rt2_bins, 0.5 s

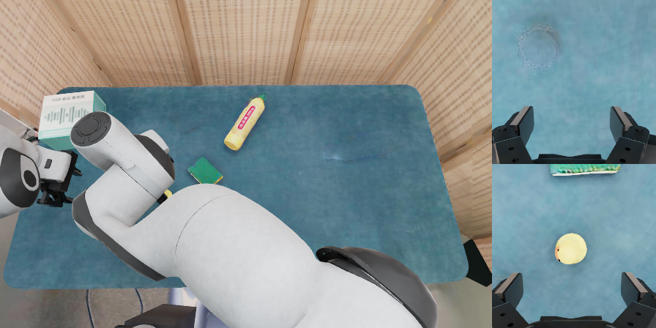R 430 263 157, 0 1 -100, -69 -72 -1, 85. L 409 484 152, 0 1 -100, -100 -2 0, 66. Camera 242 -6 876, 35 3 -94, 8 -100 0

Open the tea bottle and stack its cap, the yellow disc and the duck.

0 128 128 128 128 128 128 0 128 128 128 128 128 128 57
